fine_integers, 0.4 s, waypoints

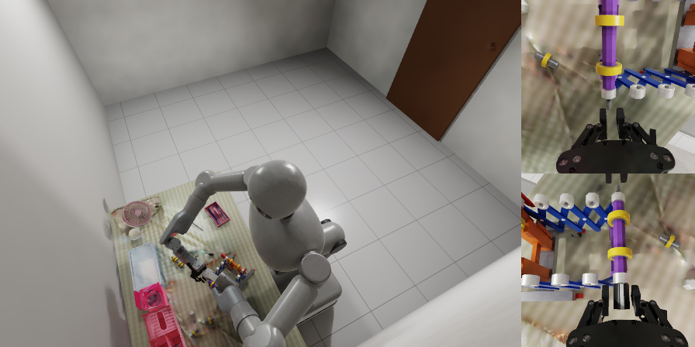R 381 -87 142, -32 61 -72, 89 45 -1, 27. L 306 54 167, 4 -9 -99, -88 -48 1, 12. Camera 327 463 1615, -26 -56 -79, -90 43 0
38118,-8675,14196,-12796,-20790,-4980,2706,30628,5387,16661,26470,-15720,1280,1177

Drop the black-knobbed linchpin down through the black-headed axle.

39047,-10438,16224,-12781,-20791,-4965,2756,31922,7505,18132,26126,-14746,423,1160
